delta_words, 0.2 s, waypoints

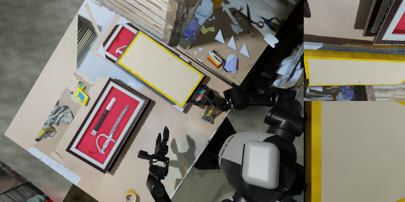R 302 1285 123, -56 73 40, 57 0 82, 92. L 87 1146 -121, 11 56 82, 31 -80 51, 92. Camera 1343, 2 100 4, 100 -2 0

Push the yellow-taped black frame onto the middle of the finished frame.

R left 40 up 7 away 23 cw 1 tipleft 2 close 1 L right 0 open 1
